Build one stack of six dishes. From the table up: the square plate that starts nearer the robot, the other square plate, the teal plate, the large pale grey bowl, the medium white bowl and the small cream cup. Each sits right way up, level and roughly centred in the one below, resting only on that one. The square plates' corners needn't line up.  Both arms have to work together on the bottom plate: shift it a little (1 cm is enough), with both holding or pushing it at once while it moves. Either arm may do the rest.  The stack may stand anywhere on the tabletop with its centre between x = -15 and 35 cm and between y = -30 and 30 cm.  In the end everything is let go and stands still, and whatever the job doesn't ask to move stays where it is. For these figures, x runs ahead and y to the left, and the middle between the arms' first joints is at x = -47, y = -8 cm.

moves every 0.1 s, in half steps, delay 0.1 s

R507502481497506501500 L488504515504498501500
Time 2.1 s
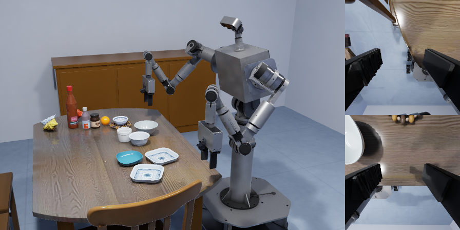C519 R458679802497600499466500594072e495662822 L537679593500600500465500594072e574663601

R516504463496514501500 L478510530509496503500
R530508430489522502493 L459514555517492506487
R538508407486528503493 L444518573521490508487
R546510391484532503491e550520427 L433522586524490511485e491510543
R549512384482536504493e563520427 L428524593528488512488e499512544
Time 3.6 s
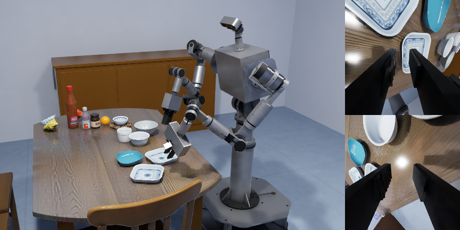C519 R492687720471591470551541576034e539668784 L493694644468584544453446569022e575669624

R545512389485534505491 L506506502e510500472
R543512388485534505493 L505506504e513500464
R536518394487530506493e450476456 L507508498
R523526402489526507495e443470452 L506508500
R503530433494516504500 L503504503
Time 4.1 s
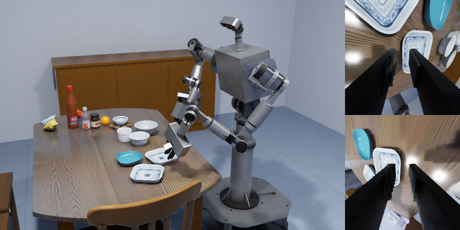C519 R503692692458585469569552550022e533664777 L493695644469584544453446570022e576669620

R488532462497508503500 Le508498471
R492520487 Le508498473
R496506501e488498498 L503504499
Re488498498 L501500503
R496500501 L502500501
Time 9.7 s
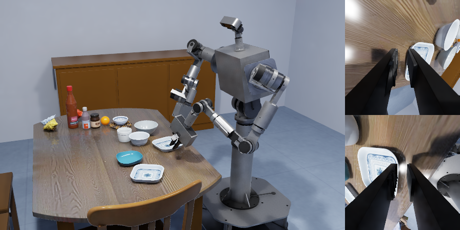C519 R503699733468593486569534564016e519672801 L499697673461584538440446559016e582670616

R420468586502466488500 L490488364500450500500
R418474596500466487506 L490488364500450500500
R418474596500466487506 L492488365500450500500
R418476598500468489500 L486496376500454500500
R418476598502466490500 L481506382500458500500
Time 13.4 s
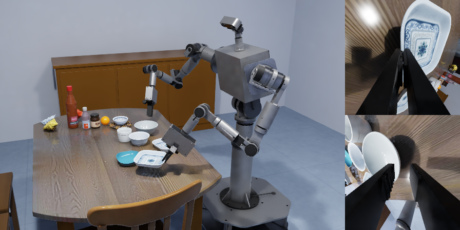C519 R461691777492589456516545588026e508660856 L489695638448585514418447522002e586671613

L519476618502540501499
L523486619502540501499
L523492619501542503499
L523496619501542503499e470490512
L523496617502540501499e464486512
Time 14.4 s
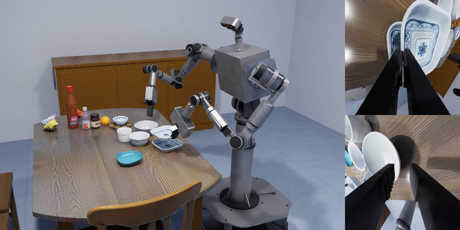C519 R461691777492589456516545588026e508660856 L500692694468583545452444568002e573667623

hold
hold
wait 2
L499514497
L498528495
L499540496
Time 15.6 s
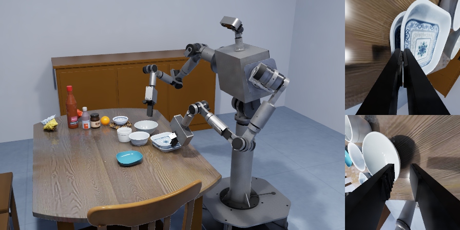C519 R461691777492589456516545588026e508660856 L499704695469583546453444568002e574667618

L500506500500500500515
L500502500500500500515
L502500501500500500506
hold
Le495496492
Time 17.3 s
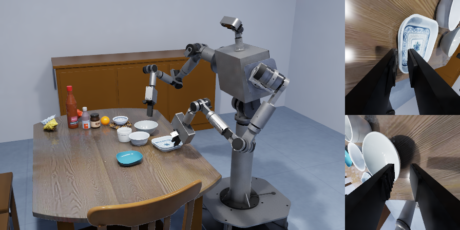C519 R461691777492589456516545588026e508660856 L501698689470584546453445570016e572665613

L422482423493500495500
L410486419492500497500
L409486418492500497500
L410488419493500495500
L410486420493500495500
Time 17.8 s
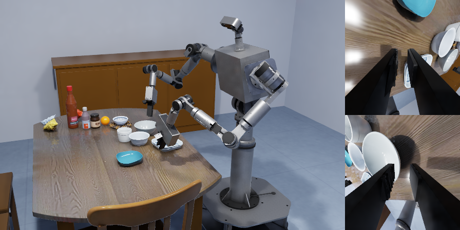C519 R461691777492589456516545588026e508660856 L480694668474588541452452574016e559654606

L410486420492500497505
L409486422492500497505e440440512
L416500433495500496500e442442524
L422510446495500496500
L446520472
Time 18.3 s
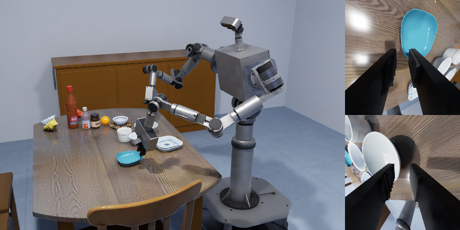C519 R461691777492589456516545588026e508660856 L456694646478591534451459577021e544639608

L468524495
L486516503
L497506501
hold
hold
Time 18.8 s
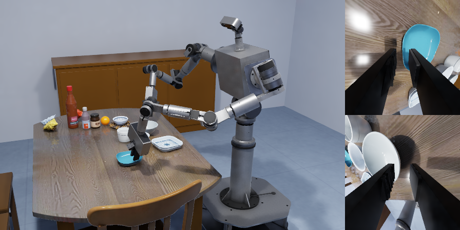C519 R461691777492589456516545588026e508660856 L452697646478591534450459577021e539634612

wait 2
L496514505
L494528511
L495540515
L494544517
L494536517
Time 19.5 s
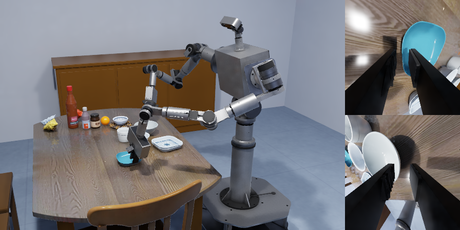C519 R461691777492589456516545588026e508660856 L450705649478591535451459577021e538634616

L495528513
L497514508500500500479
L499504502500500500479
hold
hold
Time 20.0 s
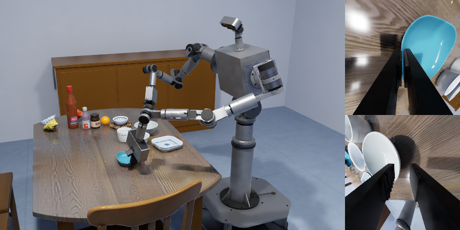C519 R461691777492589456516545588026e508660856 L449708650478591535451459577004e538635618

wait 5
L506486506
L515470512
L538466535
L561468554
L577470568
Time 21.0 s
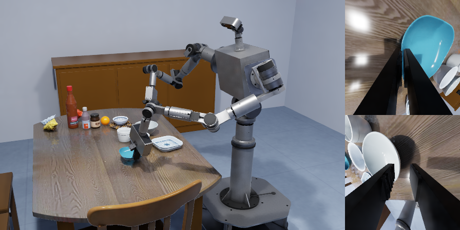C519 R461691777492589456516545588026e508660856 L456701658478591535451459576003e542640616

L583470577
L586472580
L587474583502500501498
L587474583e536544530
L588474581e533538538
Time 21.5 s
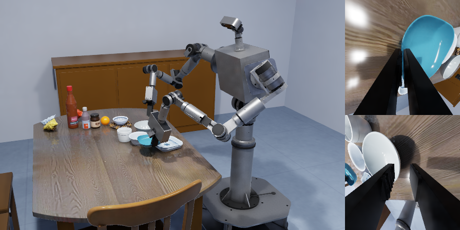C519 R461691777492589456516545588026e508660856 L476693676477591535450459576003e551651616

L580480578504500501498
L574486572
L556500552
L538510537
L519508518e504502495
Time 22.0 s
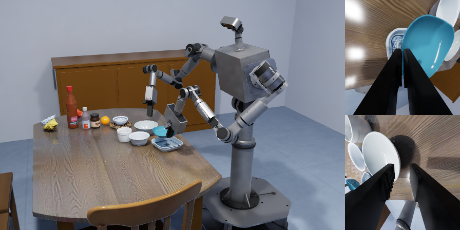C519 R461691777492589456516545588026e508660856 L495691693477591535450458576003e557658624

L508502507e495496490
hold
hold
hold
L498514499
L498528499501500503498
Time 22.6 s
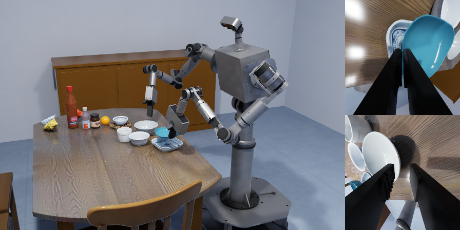C519 R461691777492589456516545588026e508660856 L496692695477590536450457576003e558658623

L498540499
L500550500
L503544499e511504483
L503536499503500499498e507502481
L501524498
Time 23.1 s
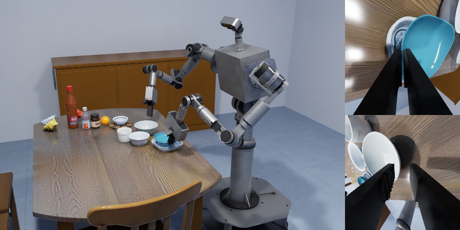C519 R461691777492589456516545588026e508660856 L495702695475589538451455575003e562660621

L501514498
L500504500498500499514
L499500502498500499508
L499498504
Le495494490
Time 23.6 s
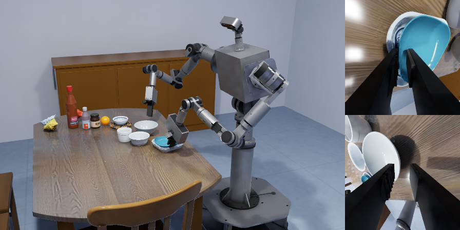C519 R461691777492589456516545588026e508660856 L496704695476590537451456575012e562661620

Le495496490
hold
hold
hold
hold
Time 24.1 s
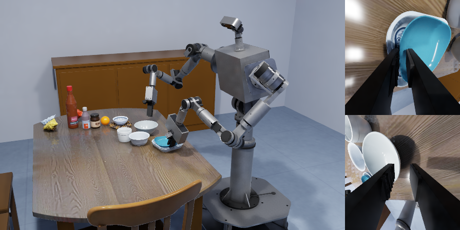C519 R461691777492589456516545588026e508660855 L496704695476590537451456575012e561660619

R498512489 L501492498
R495526479 L502486494
R497534473 L507472488
R496540471 L510462484
R497534478 L515454465500498500500
R499528485 L521452448498496499500
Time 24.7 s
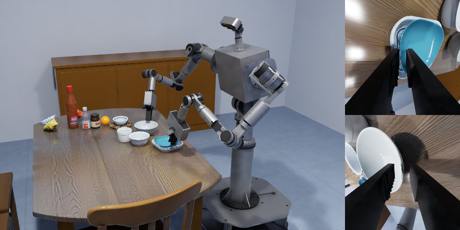C519 R460699771492589455516545588026e509662852 L499697691477590536451457575012e561659616

R499516491500500500473 L525456420494492498500
R501504498500500500473 L530460400491490495500
R500500500501500498495 L528466400491488495504
R500500500500500500495 L525470409493490495500
R500498500500502500495 L520480433495492496500
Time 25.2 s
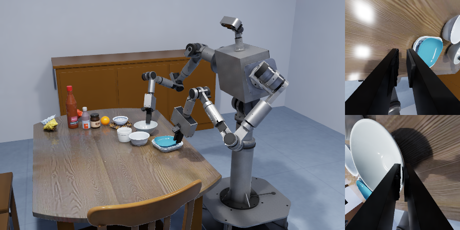C519 R459701770492589455515545588005e509663850 L505687670477593529443463574014e563657606

R500500500 L513486454497494497500e512504490
L506494479e508506503
L501498496
hold
hold
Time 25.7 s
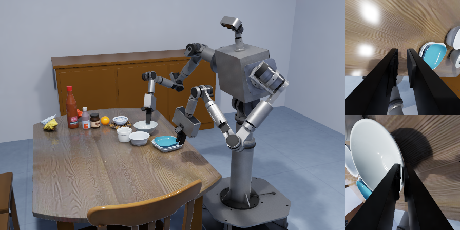C519 R459701770492589456516545588005e509663850 L508685661478594526440466572015e565657603

R505480493
R509460486
R528446457
R547440430
R559446407498498506495
R568456395498498506495
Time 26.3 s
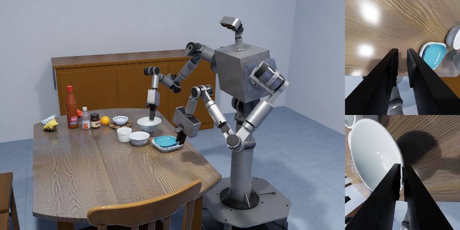C519 R468691760492590457517544588005e504664840 L508685661478594526440466572015e565657603

R573466392
R574472391
R570480396497498503495e517512389
R567484403e526508399
R554498428
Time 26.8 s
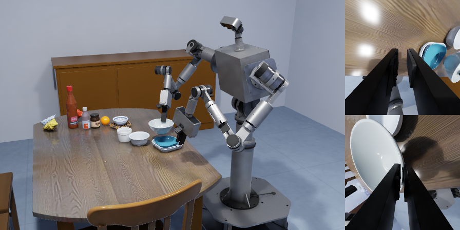C519 R486685734490589456515545588005e504668815 L508685661478594526440466572015e565657603

R536506449
R519508477
R506502494
hold
hold
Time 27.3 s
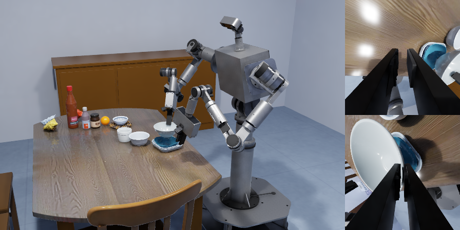C519 R492685725490589456515545588005e508669807 L508685661478594526440466572015e565657603

hold
R499522497501500503495
R498544495
R499554497502502501495
R500554500
R501534503
R501518503
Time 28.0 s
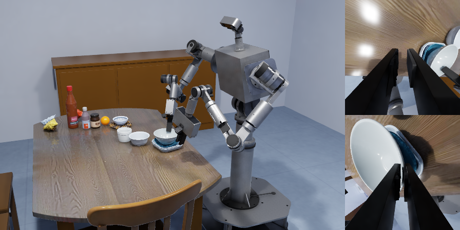C519 R493696724489589456516545588005e511671811 L508685661478594526440466572015e565657603

R500506500500500500514
R499502502500500500511
hold
hold
hold
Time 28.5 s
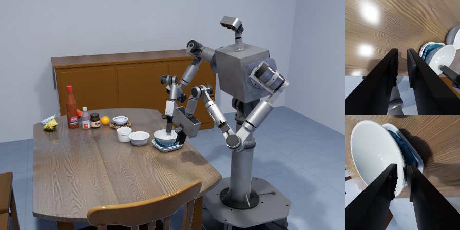C519 R492697723488589456515546588016e512671812 L508685661478594526440466572015e565657603

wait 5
R503492503
R504486508
R502472511
R504462518
R478460524
R454462532496500499500
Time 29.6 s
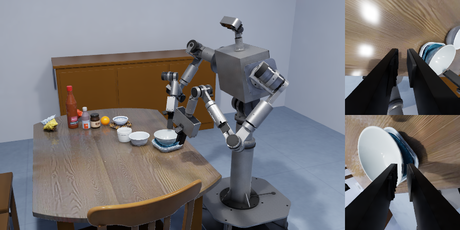C519 R493691727489589456515545588016e510670813 L508685661478594526440466572015e565657603

R421476535494500500505
R400492536494500500505
R390502539496502499505
R389504536497500497500
R399514525497500497500
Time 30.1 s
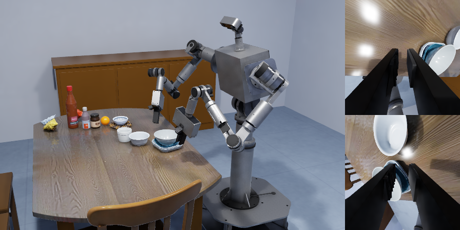C519 R467687737491587451515550586024e501666821 L508685661478594526440466572015e565657603

R410524514496502499500e486492510
R444530501e501500498
R474532490
R490518492
R498504499
